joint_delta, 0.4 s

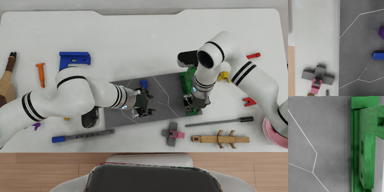R joints 53 105 -124 -57 61 91 34, 271 -166 68, -26 -4 -97, 13 -99 0, 22. L joints -43 -99 126 101 120 71 -345, 275 -5 163, 6 -46 -89, 99 13 0, 38. Camera 145 3 861, 22 1 -98, -2 -100 -2

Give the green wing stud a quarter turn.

R498500501502499498501478 L500500500500500500500501
